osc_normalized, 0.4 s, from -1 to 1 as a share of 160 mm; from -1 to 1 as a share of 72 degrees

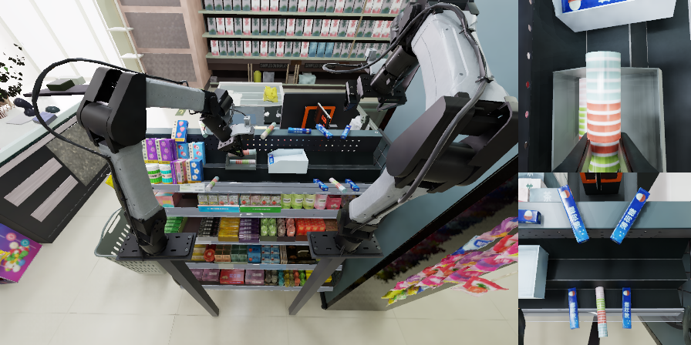R 275 -328 311, 48 -1 -88, -1 -100 0, 98. L 314 43 110, 5 -52 -85, -100 3 -8, 17. Camera -246 -11 559, 71 -2 -71, -2 -100 1

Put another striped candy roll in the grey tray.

[0.000, 0.000, 0.000, 0.000, 0.000, 0.000, -1.00, -0.002, 0.000, 0.000, 0.000, 0.000, 0.000, 1.00]
